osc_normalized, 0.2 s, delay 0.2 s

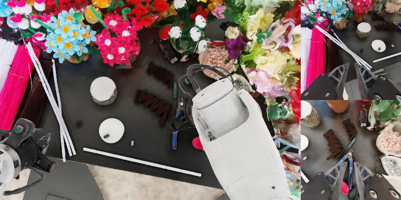R 362 -68 46, 22 21 -95, 70 -72 0, 21. L 239 249 73, 52 -18 -84, -34 -94 0, 15. Camera 108 -21 1059, 25 5 -97, 18 -98 0

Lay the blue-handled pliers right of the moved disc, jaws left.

[0.000, 0.005, -0.004, 0.000, 0.000, 0.000, 0.51, -0.002, 0.002, -0.002, 0.000, 0.000, 0.000, 0.65]
